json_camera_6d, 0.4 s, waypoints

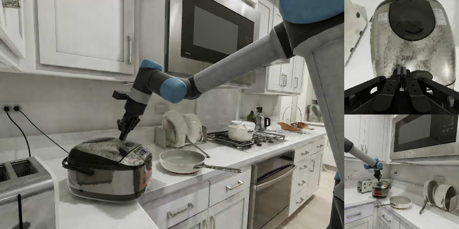R -189 84 650, -41 89 21, 32 -8 94, 1. Camera 393, 3 -100 -9
{"arm": {"position": [-0.189, 0.084, 0.650], "rotation": [-0.853, -0.457, 0.253, 0.321, -0.076, 0.944], "gripper": 0.001}}

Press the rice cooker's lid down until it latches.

{"arm": {"position": [-0.153, -0.004, 0.634], "rotation": [-0.852, -0.460, 0.252, 0.321, -0.077, 0.944], "gripper": 0.066}}
